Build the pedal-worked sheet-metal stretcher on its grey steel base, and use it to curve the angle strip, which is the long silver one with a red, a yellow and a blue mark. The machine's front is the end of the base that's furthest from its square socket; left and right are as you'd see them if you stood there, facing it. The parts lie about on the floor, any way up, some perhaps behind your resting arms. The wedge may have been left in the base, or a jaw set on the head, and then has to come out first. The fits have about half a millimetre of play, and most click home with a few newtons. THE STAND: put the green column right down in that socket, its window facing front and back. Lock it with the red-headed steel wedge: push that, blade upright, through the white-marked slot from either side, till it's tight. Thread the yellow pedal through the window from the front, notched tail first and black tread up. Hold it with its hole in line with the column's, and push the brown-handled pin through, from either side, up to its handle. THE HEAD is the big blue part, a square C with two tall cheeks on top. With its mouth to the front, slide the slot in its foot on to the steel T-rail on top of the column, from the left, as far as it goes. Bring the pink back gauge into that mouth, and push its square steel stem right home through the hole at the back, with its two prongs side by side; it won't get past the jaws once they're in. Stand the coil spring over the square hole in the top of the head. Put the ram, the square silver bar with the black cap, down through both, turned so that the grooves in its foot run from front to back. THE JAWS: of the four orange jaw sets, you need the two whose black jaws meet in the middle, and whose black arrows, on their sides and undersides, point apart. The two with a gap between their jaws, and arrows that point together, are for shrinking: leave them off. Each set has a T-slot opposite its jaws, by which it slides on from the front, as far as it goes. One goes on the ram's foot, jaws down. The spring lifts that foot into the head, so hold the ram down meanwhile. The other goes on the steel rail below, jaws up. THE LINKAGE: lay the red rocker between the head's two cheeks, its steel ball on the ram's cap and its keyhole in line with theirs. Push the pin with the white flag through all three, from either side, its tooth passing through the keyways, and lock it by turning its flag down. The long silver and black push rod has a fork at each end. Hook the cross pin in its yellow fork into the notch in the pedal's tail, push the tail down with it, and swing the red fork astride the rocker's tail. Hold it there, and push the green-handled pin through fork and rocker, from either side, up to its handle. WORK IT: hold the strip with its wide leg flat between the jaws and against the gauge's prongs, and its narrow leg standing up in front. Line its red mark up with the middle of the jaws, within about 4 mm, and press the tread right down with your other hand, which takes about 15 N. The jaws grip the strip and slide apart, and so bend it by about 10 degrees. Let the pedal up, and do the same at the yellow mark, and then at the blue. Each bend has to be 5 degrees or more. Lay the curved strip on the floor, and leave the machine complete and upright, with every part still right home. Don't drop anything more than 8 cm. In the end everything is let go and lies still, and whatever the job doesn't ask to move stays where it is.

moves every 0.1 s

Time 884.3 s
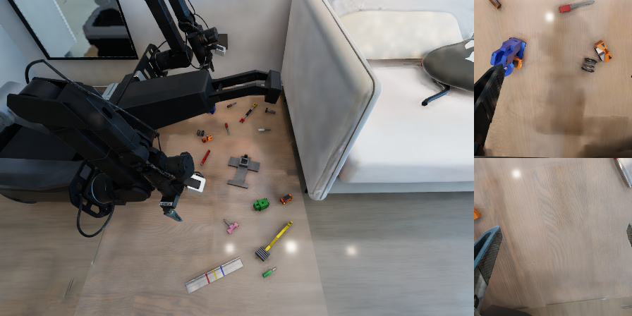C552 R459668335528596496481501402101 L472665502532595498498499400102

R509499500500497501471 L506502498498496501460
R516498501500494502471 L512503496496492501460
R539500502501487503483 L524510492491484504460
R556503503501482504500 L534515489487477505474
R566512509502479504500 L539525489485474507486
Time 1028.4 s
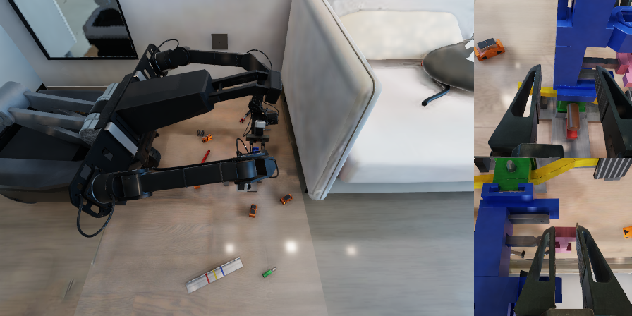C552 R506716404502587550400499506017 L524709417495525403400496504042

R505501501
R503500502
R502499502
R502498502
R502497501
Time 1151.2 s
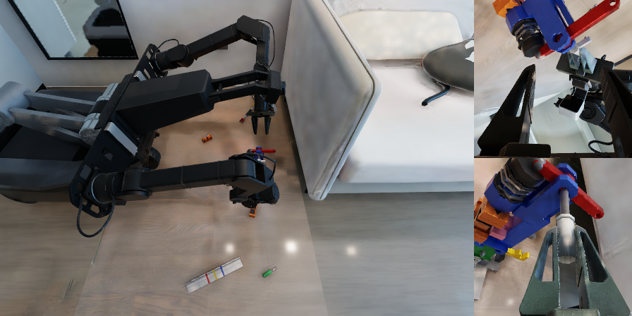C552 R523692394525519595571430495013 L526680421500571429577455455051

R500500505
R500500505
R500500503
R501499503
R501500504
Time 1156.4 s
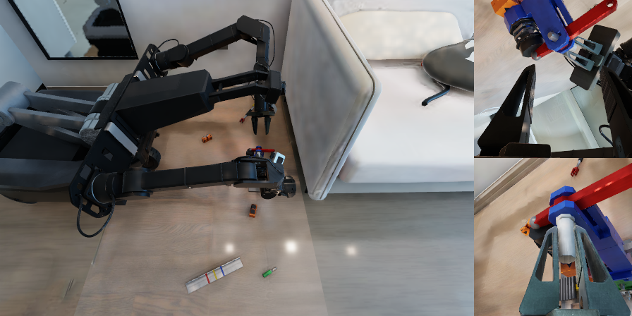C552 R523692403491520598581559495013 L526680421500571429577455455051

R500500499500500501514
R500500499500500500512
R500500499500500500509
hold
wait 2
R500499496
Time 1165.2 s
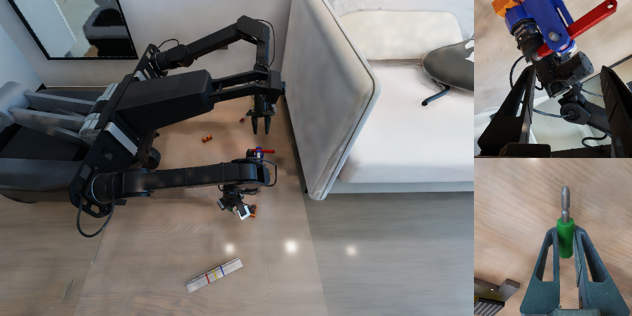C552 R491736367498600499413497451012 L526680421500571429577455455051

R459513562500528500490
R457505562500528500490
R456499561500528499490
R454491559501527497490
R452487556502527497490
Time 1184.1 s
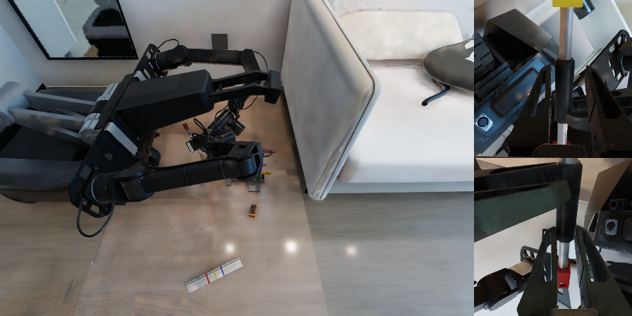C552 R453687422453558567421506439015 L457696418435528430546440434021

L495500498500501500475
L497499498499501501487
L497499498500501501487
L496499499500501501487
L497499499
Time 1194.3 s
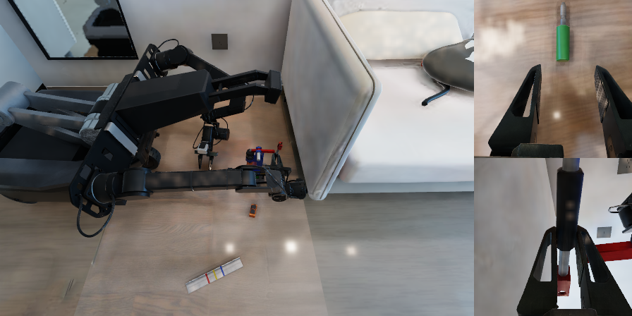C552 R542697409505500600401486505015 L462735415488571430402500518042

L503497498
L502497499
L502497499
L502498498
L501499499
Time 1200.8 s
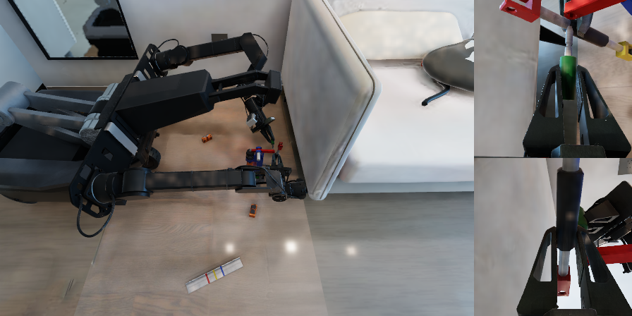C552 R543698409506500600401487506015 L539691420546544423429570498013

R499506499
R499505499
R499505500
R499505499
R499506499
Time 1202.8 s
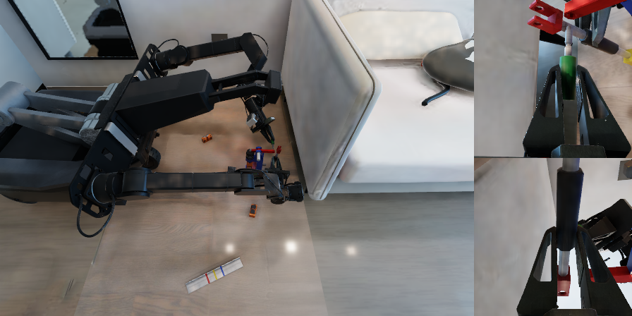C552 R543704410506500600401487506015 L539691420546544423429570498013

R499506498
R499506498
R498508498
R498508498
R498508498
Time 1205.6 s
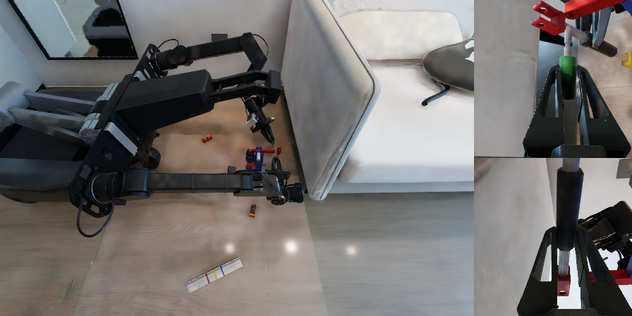C552 R543705410506497600401490506015 L539691420546544423429570498013

R497508499500501498490
R497510499
R496511499500501499490
R496511499
R495511499
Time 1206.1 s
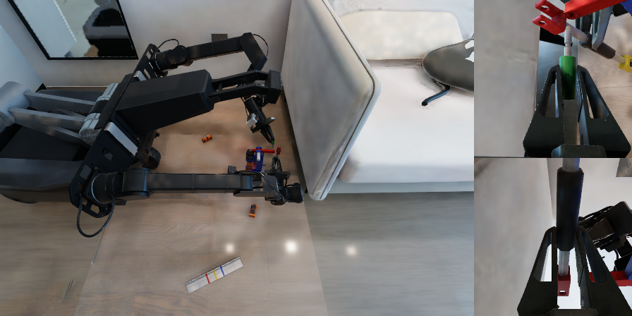C552 R543705410507494600400494507014 L539691420546544423429570498012

R496511498
R496511498
R496511499498500502490
R496511499498500502490
R496511498
R496511498
R496512499
R495514499498500501490
R494515499
R500500500500500500490
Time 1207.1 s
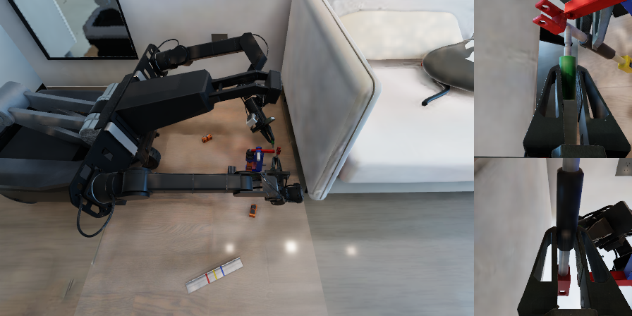C552 R543705410507493600400495506014 L539691420546544423429571498012

hold
R499501500
hold
hold
hold
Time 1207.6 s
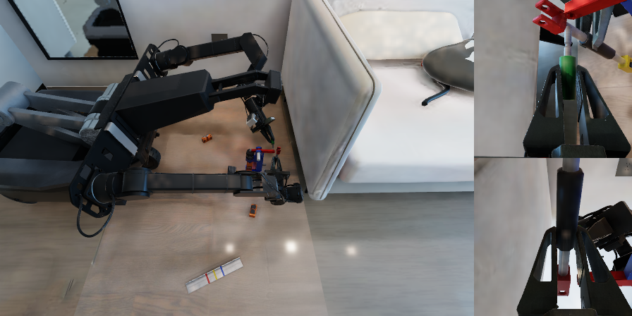C552 R543705410507493600400495506015 L539691420546544423429571498012

hold
R499503500
R499505500
R498507500500500499490
R497510500
R497511500
R497513500
R496510499
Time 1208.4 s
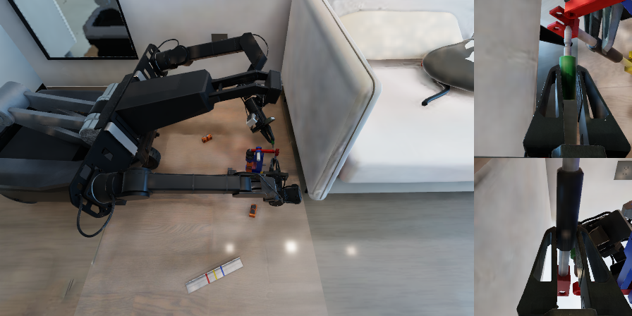C552 R542709411507494600400494506015 L539691420546544423429571498012

R500502498
R503496499
R503495499
R503495498
R503496499
R502497499
R501498499
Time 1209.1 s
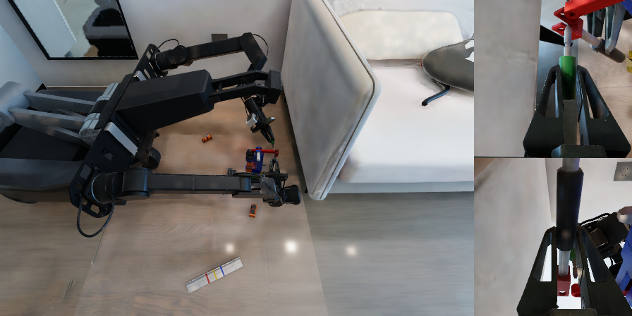C552 R542709411507494600400495506015 L539691420546544423429571498012

hold
hold
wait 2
R500499500500500499490
R499498500
R498496500500501498490
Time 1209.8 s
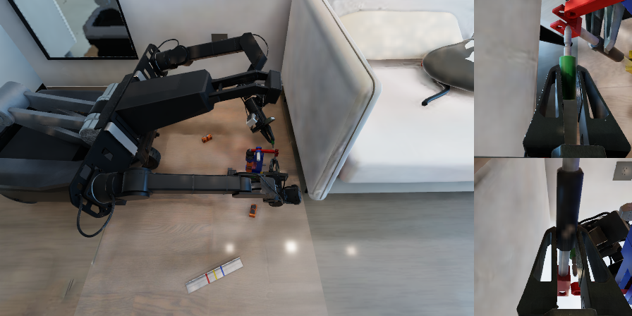C552 R542709410507494600400497507015 L539691420546544423429571498012

R499497500
R500500500
R500500500
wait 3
R501500500
R502500500500500501490
R502500499501500502490
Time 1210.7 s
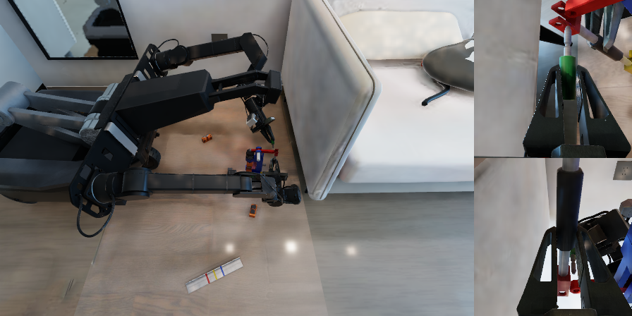C552 R542708410507493600400497507015 L539691420546544423429571498013

R502500499
R501501500500499501490
hold
hold
hold
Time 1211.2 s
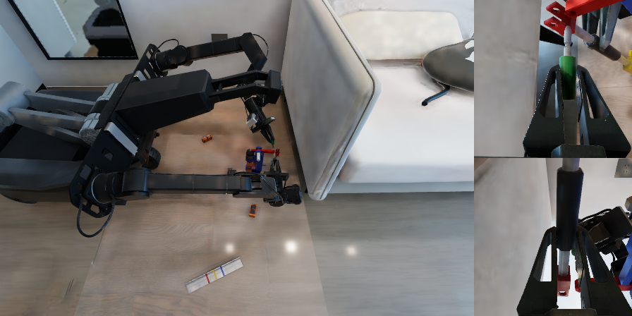C552 R543708410507493600400495506015 L539691420546544423429571498013

hold
hold
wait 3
R498501500500501499490
R497501500500501498490
R496501500
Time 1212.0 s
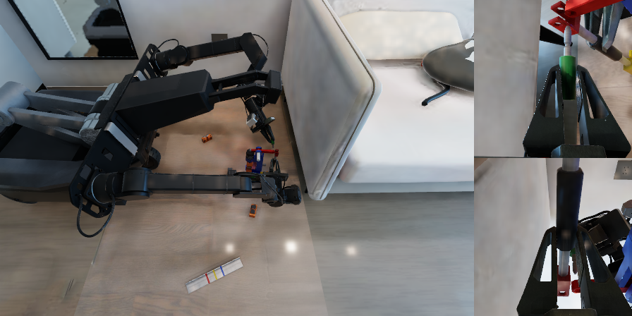C552 R542708410507493599400497507015 L539691420546544423429571498013

R497500500500500498490
R496499500500500496490
R496499500500500496490
R496499500500500497490
R500500500500500500490
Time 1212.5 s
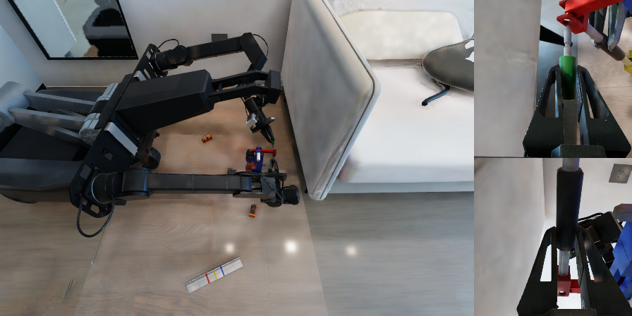C552 R541708410507493599400503507015 L539691420546544423429571498013

R500500500500500500490
hold
hold
hold
R498499500500500499490
R496498501499500497490
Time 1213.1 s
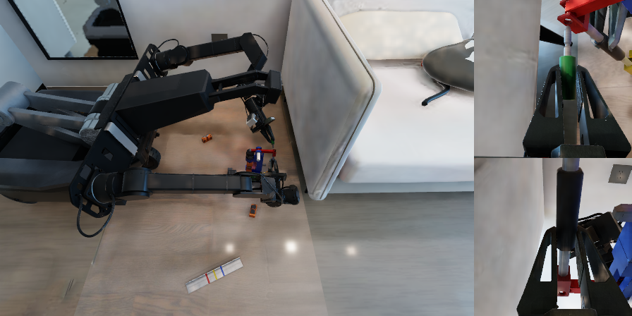C552 R540708410507493599400505507015 L539691420546544423429571498013

R496497501499499496490
R496496501499499497490
R498497501
R500497501
R501498501
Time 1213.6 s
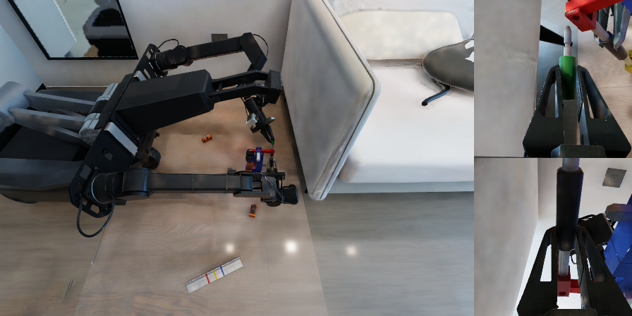C552 R539708410506494600401509507015 L539691420546544423429571498013

R501498501
R500498501
hold
hold
hold
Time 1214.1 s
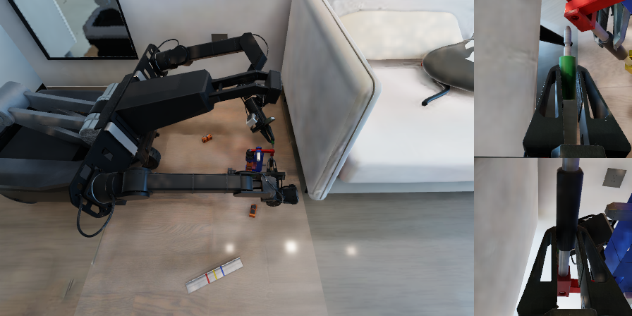C552 R539708410506494600401508506015 L539691420546544423429571498013

hold
R501500500500500501490
R502500500500501502490
R502501500500501503490
R502501500500501502490
hold
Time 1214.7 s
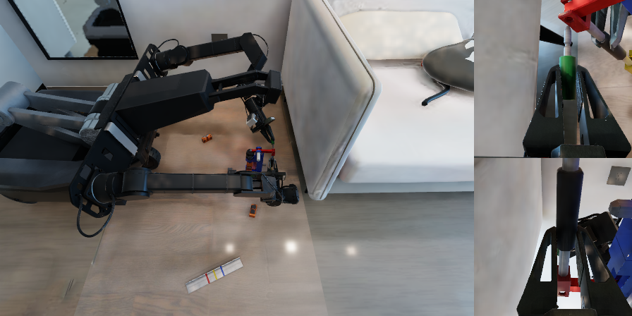C552 R540708410507494600400505507015 L539691420546544423429571498013

hold
hold
hold
hold
R499502500500499499490
R498502500
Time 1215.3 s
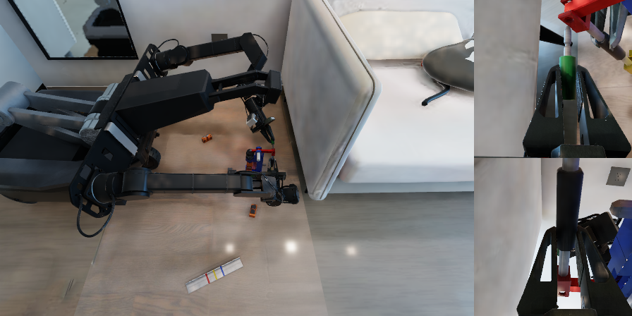C552 R540708410507494600400506507015 L539691420546544423429571498013

hold
hold
hold
hold
hold
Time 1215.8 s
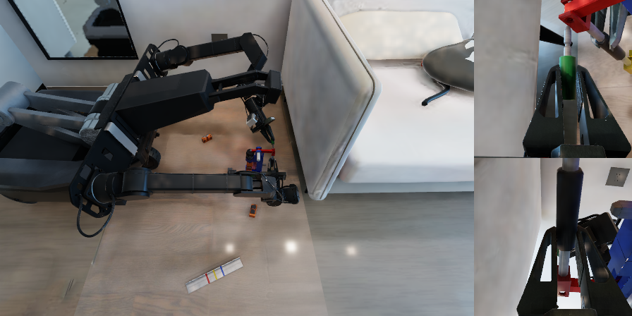C552 R540708410507494600400506507015 L539691420546544423429571498013

L500500500502500500490
L500499500504500500490
L500498499505500501490
L501497500506500501490
L501497498504500500490
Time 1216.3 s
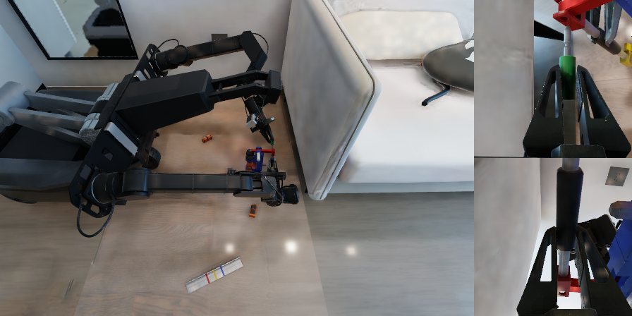C552 R540708410507494600400506507015 L539691420545550426428570503013

L502497496502499499490
L501498496
L500499496
L500500495
L499501494501501500490
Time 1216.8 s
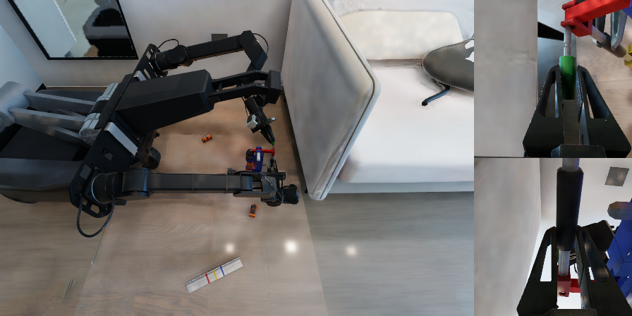C552 R540708410506494600400506507015 L539690419546551427429570504013

L499501495
L499501494
L500500500
L500500500
hold
hold
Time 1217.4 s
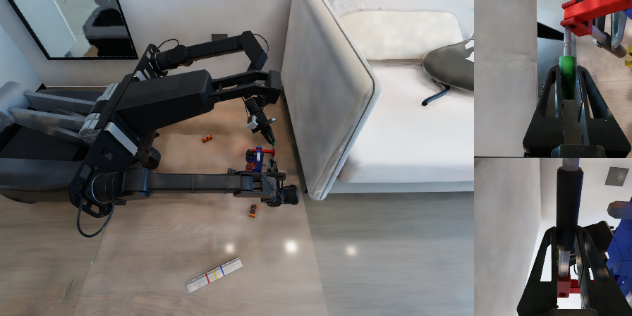C552 R540708410506494600400506507015 L539690418546551428429570504013

L498502498
L497504497
L498503497
L499503498
L501501499
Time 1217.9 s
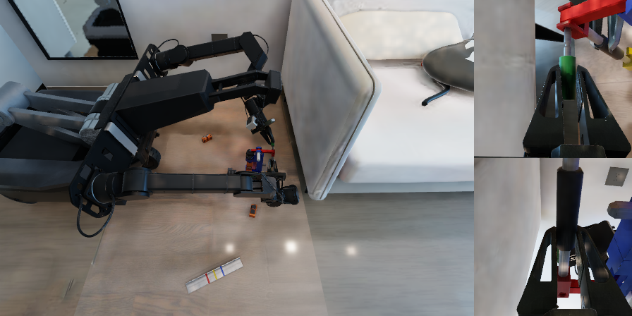C552 R540708410506494600400506507015 L539691418546551427429570504013

L502500499
L501499499
L501497500
L499497500
L497498500
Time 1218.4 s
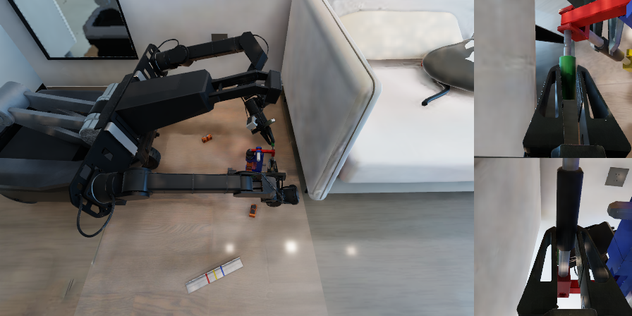C552 R540708410506494600400506507015 L539691417546551427429570504013

L498499500
L497500500
L498502500
L498503499
L500502499
L501501499
hold
L500500500
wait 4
L500500496
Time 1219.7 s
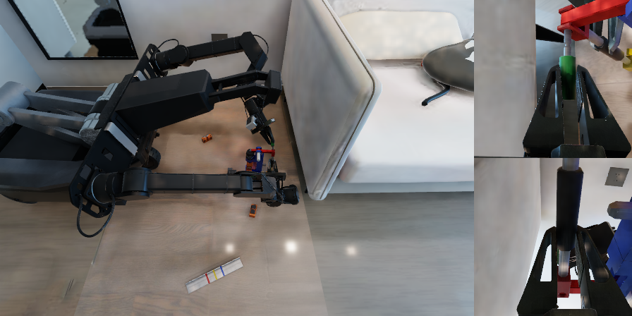C552 R540708410506494600400506507015 L539690417546551427429570504013

L499500492499501501490
L499500490
L499499489
L498499490
L497499491
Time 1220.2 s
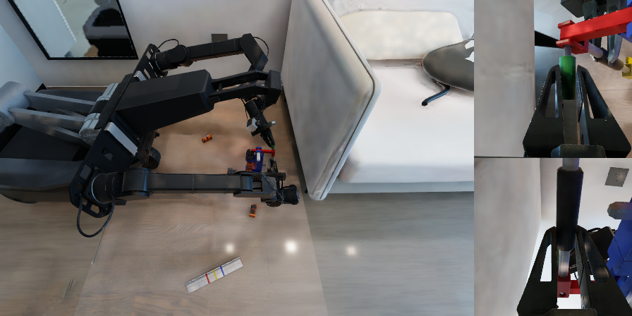C552 R540708410507494600400506507015 L539691414545551427428570505013

L497499492
L496499491499501500490
L495498490
L494498489498502501490
L494498490497502501490
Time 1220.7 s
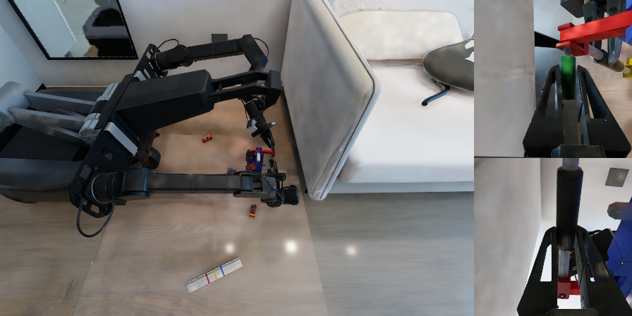C552 R540708409507494600400506507014 L539691413546552428429570505013

L494498491497502501490
L494498491497502501490
L494498491497502501490
L494497491497502500490
L494497491497502500490
L494498491497502501490
L493498491497502501490
L494498491497502501490
L495498493497502501490
L497498494
L498498495498502500490
L497498496
L498498496
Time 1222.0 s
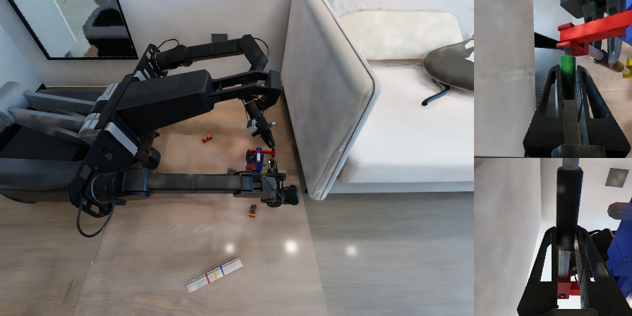C552 R540708409507495600400506507014 L539691413545552427429570506012

L499499497
L499499495
L498498493
L497498493
L496498491498501501490
